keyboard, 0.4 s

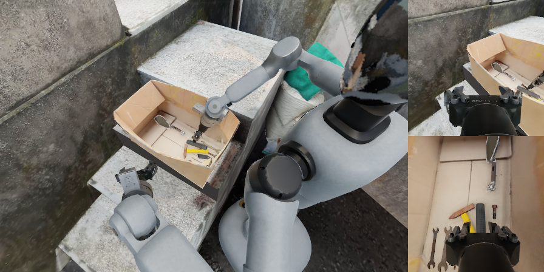R -53 905 609, -33 94 6, 50 12 86, 43. L -249 639 324, -32 57 76, 93 5 35, 87. Camera 988, -1 82 57, 100 1 0

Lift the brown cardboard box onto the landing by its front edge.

R> a6 r83 w31 i2 e3 j5 L> a15 f12 w50 q11 j2 x20
